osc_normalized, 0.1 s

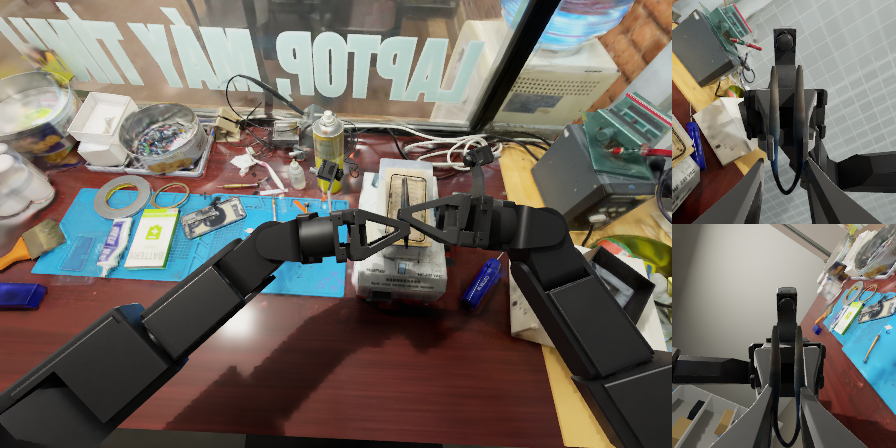R 434 -73 278, 10 99 5, 49 -1 -87, 18. L 418 -62 266, 9 -99 6, -50 1 87, 31. Base. Camera 218 24 630, 49 0 -87, 1 -100 0

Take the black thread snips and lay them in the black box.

[-0.005, -0.100, -0.019, -0.074, 0.030, -0.026, 1.00, -0.018, 0.075, -0.026, 0.041, -0.037, -0.034, -0.42, 0.000, 0.000, 0.000]
